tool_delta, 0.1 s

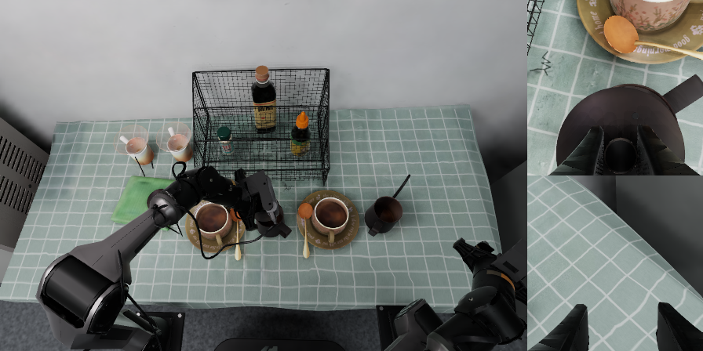R 426 670 137, 53 66 52, 70 0 -72, 36. L -34 734 275, 52 85 12, 22 1 -98, 16. Camera 873, -4 90 43, 100 5 0

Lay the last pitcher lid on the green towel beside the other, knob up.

R500500500500500500499 L469487484503499494484
